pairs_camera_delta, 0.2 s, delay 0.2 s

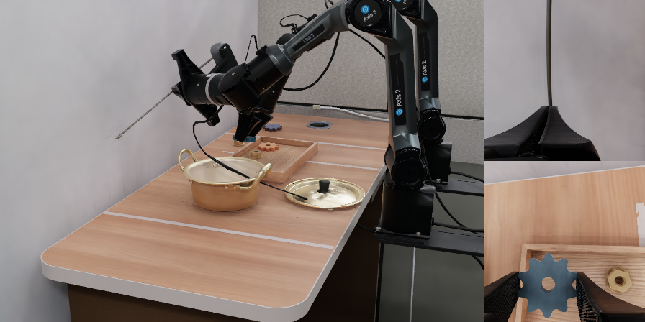R 6 -61 1462, -45 85 27, 37 -10 92, 52. L -128 -149 1311, -57 -10 81, 43 81 40, 3. Camera 484, 0 -95 -31

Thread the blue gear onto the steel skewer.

R: position x=-1 y=-63 z=-26 rotation rx=-16.2 ry=-2.1 rz=+10.1 grip=-41 | L: grip=-3
